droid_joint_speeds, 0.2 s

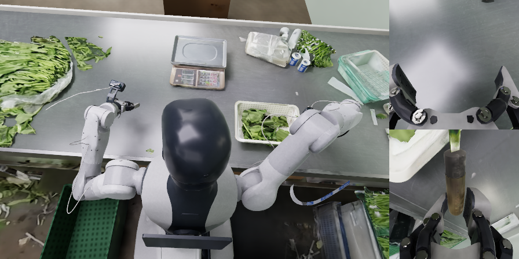R joints -119 69 41 -83 -16 -45 -23, 350 -626 140, 22 -9 -97, 77 -59 23, 25. L joints 92 -51 -109 -125 36 -4 -73, 456 344 158, 78 -21 -59, -26 -97 0, 126. Camera -193 -9 1117, 46 0 -89, 5 -100 2

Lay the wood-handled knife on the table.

[-0.20, -0.07, -0.26, 0.18, 0.79, -0.07, 0.40, 0.85, 0.00, 0.00, 0.00, 0.00, 0.00, 0.00, 0.00, 0.00]
